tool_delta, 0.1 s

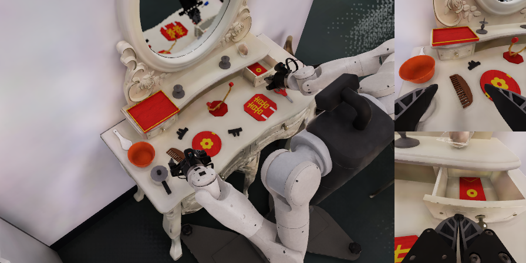R 316 1181 1002, -48 65 59, 77 0 64, 0. L -54 1106 570, -30 59 75, 92 -2 39, 82. Camera 1357, 0 85 52, 100 0 0

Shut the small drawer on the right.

R513500512500501500500
